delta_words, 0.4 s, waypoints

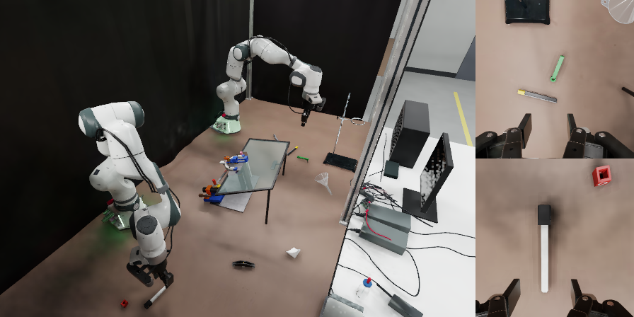R -311 1064 593, -1 100 -1, -81 0 59, 62. L 423 839 1513, -4 100 4, -45 2 -89, 46. Camera 1122, 0 60 80, 100 0 0

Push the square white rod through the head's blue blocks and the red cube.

R left 1 down 28 near 5 tipnear 1 tipleft 1 close 1 L right 0 close 1
